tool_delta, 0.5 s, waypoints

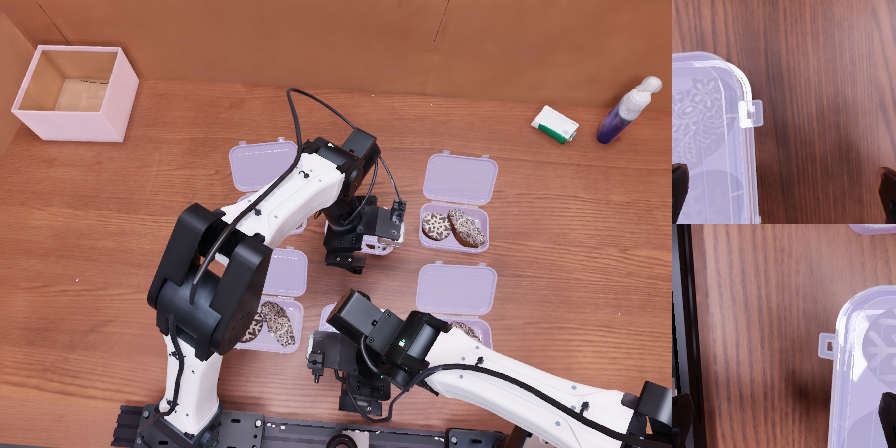R 30 735 61, -34 94 -10, 8 14 99, 90. L 52 724 279, 31 94 -18, -20 -12 -97, 90. Camera 803, 1 91 41, 100 -1 0

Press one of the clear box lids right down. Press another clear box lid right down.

R490501513499497502501 L488508522497497497501
